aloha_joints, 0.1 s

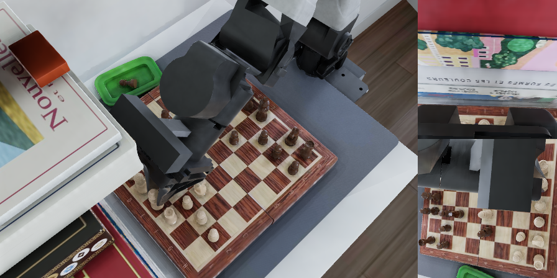R joints 6 82 39 6 5 3, 372 29 55, 81 0 -59, 1 -100 1, 17. Camera 438 209 573, -30 -34 -89, -75 66 -1
[0.113, 1.423, 0.683, 0.110, 0.091, 0.051, 0.23]

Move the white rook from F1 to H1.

[0.125, 1.312, 0.718, -0.023, 0.097, 0.062, 0.40]
